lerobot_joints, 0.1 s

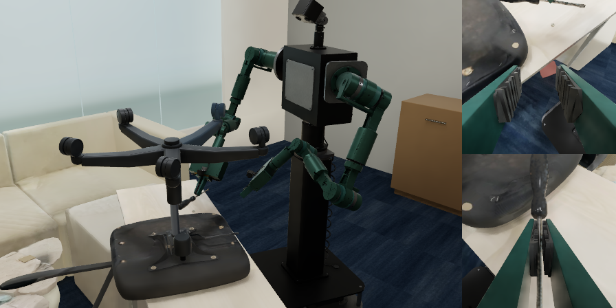R joints -72 83 56 -89 7 56 12, 470 -38 109, 54 44 -71, 64 -77 1, 5. L joints 64 72 -14 -115 5 79 -58, 317 124 154, 52 -41 -75, -62 -79 0, 35. Camera 939 1681 928, -32 -88 -34, -94 34 0
{"right_j1.pos": -71.9, "right_j2.pos": 83.2, "right_j3.pos": 55.7, "right_j4.pos": -88.9, "right_j5.pos": 7.3, "right_j6.pos": 55.7, "right_j7.pos": 12.3, "right_grip.pos": 7, "left_j1.pos": 63.8, "left_j2.pos": 72.3, "left_j3.pos": -14.4, "left_j4.pos": -115.3, "left_j5.pos": 4.7, "left_j6.pos": 79.5, "left_j7.pos": -58.4, "left_grip.pos": 44}

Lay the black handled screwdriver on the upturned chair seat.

{"right_j1.pos": -62.7, "right_j2.pos": 85.0, "right_j3.pos": 51.4, "right_j4.pos": -75.6, "right_j5.pos": 21.5, "right_j6.pos": 49.0, "right_j7.pos": -1.4, "right_grip.pos": 0, "left_j1.pos": 63.8, "left_j2.pos": 72.3, "left_j3.pos": -14.4, "left_j4.pos": -115.3, "left_j5.pos": 4.7, "left_j6.pos": 79.5, "left_j7.pos": -58.4, "left_grip.pos": 44}
